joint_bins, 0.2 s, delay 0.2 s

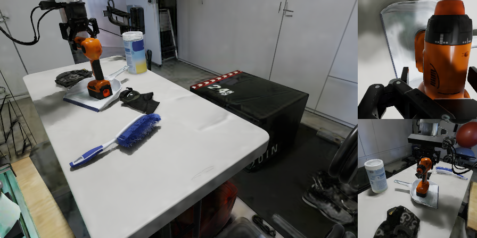R joints 19 6 16 -106 -2 112 118, 486 339 217, 1 0 -100, 99 12 1, 82. Camera 151 -583 450, 57 61 -55, 73 -69 -2

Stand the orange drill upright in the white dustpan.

128 126 128 144 129 110 127 236
